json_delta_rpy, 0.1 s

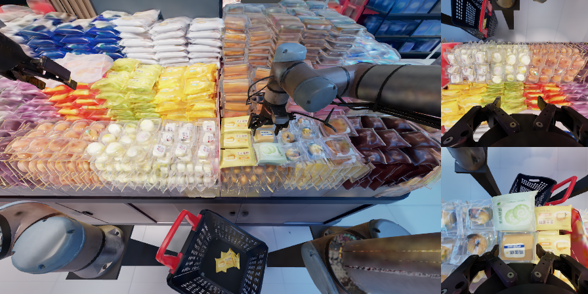R 391 -178 346, 0 0 -100, -3 100 0, 88. L 374 479 569, 46 1 -89, 0 100 1, 88. Camera -44 1 813, 62 1 -79, 1 -100 0

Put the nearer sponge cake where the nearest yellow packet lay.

{"right": {"position": {"x": -0.5, "y": 0.0, "z": 0.4}, "rotation": {"roll": 0.0, "pitch": 0.3, "yaw": 0.4}, "grip": 0.93}}
